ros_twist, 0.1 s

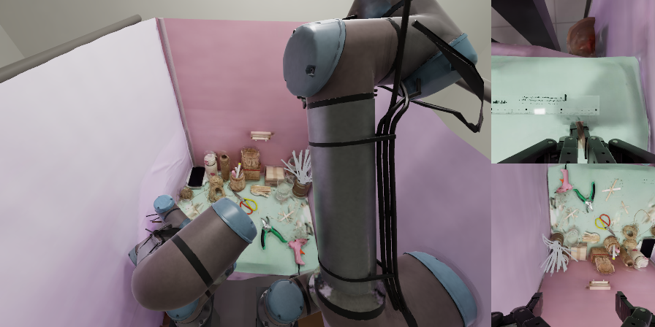R 370 -237 720, 46 -2 -89, 3 100 -1, 88. L 283 286 32, 0 0 -100, 8 100 0, 9. Camera -127 -34 987, 70 0 -71, 2 -100 1

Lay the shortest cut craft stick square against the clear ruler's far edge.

right_twist: {linear: {x: 0.000, y: 0.000, z: 0.000}, angular: {x: 0.00, y: 0.00, z: 0.00}}
right_gripper: {position: 0.088}
left_twist: {linear: {x: 0.000, y: 0.000, z: -0.026}, angular: {x: 0.00, y: 0.00, z: 0.00}}
left_gripper: {position: 0.000}
